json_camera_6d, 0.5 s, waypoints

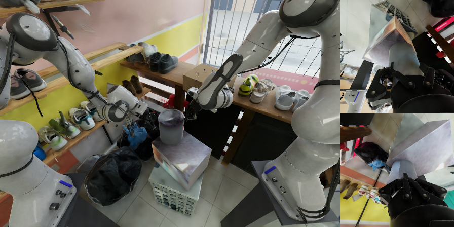R 103 36 924, -39 66 64, 14 74 -66, 0. L -84 65 919, 58 54 61, -11 -69 71, 88. Camera 624, -2 -73 -69
{"right": {"position": [0.103, 0.036, 0.924], "rotation": [0.909, 0.174, 0.380, 0.137, 0.735, -0.664], "gripper": 0.000}, "left": {"position": [-0.084, 0.065, 0.919], "rotation": [-0.809, 0.481, 0.338, -0.113, -0.692, 0.713], "gripper": 0.088}}

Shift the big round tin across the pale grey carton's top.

{"right": {"position": [0.088, 0.035, 0.921], "rotation": [0.906, 0.183, 0.382, 0.131, 0.737, -0.663], "gripper": 0.000}, "left": {"position": [-0.063, 0.061, 0.918], "rotation": [-0.808, 0.489, 0.329, -0.125, -0.688, 0.715], "gripper": 0.089}}
